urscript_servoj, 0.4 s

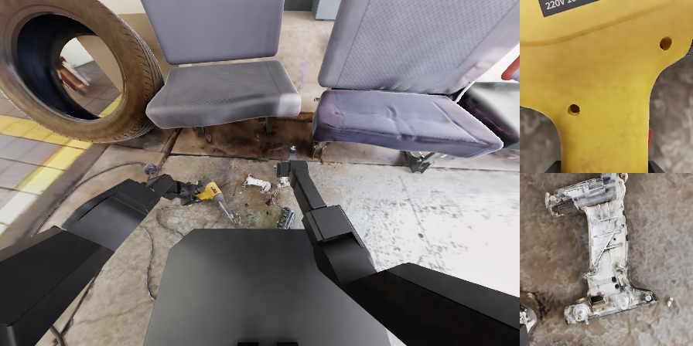R joints -16 -3 13 -66 -3 -15 56, 591 -125 144, 43 -1 -90, -3 -100 0, 86. L joints 32 -26 -39 22 -28 -52 20, 495 337 36, 12 -42 -90, -94 -34 4, 43. Torso joints 327. Base. Camera 217 23 766, 51 -1 -86, 0 -100 1
servoj([-0.2741, -0.0551, 0.2237, -1.1546, -0.0453, -0.2570, 0.9804]) # right
rq_move(36) # right
servoj([0.5542, -0.4623, -0.6828, 0.3802, -0.4827, -0.9037, 0.3545]) # left
rq_move(146) # left
set_torso([0.327])
set_base([0.000, 0.000, 0.0000])

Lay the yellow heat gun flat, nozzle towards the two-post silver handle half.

servoj([0.5267, -0.4989, -0.6328, 0.5151, -0.4398, -0.9527, 0.2787]) # left
rq_move(204) # left
set_base([0.000, 0.000, 0.0003])
